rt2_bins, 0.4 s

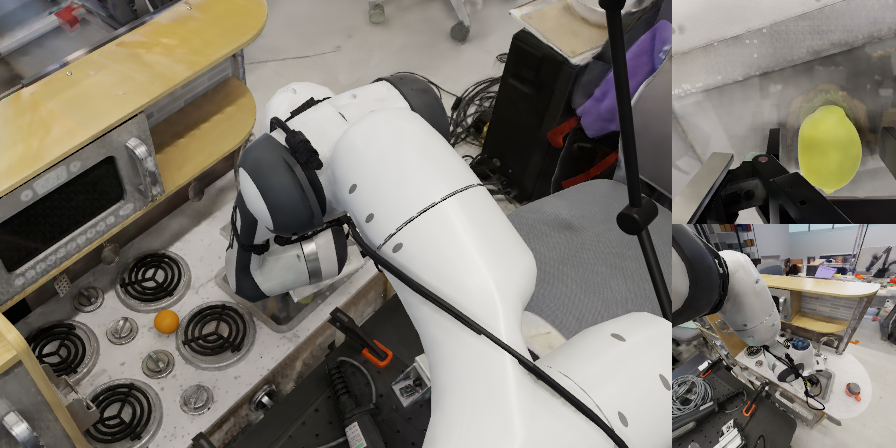R 568 -225 -46, 10 -11 -99, 24 97 -9, 66. Camera -49 306 1073, 46 -46 -76, -71 -71 0

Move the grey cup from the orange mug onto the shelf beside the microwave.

0 122 134 186 125 121 117 64
